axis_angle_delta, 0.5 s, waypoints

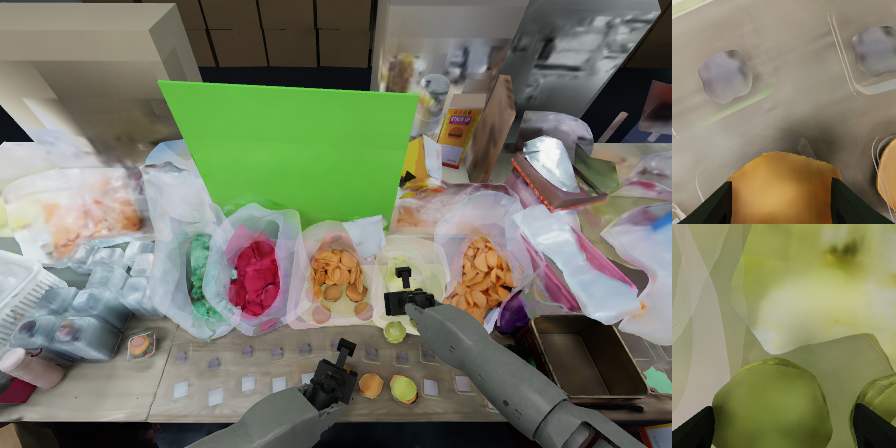R 574 -148 33, 49 7 -87, 11 -99 -2, 74. L 361 46 41, 46 -19 -87, -40 -91 -2, 52. Base. Camera 159 59 943, 63 0 -78, 0 -100 0

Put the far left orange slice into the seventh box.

right position: 0.4 0.2 -0.3; rotation: 0.94 -0.22 0.27 0.2
left position: 0.1 -0.1 -0.5; rotation: 0.87 0.44 0.23 0.1; gripper: 5.0
